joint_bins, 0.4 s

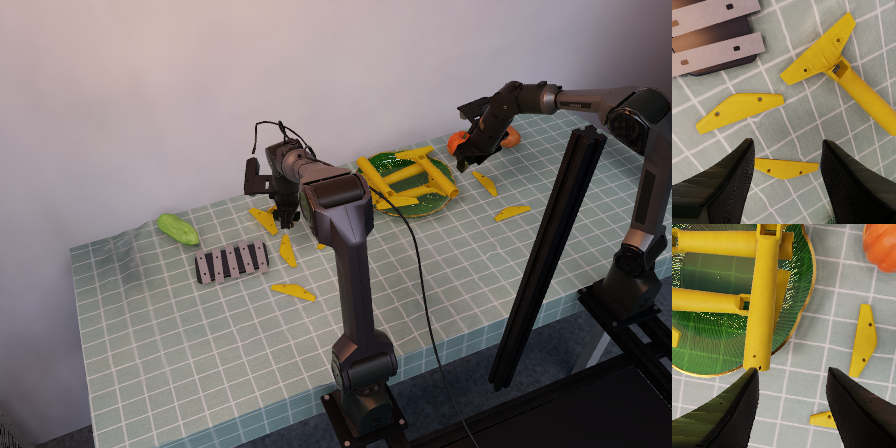R joints 18 103 -73 -4 47 14, 389 -171 129, 30 5 -95, 14 -99 -1, 45. L joints -2 113 -81 -8 46 -62, 438 258 100, 28 -9 -96, 85 -44 29, 45. Camera -459 557 1016, 64 -29 -71, -42 -91 0

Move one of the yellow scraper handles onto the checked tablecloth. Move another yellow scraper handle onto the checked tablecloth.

131 152 94 126 146 136 114 131 162 79 118 148 82 115
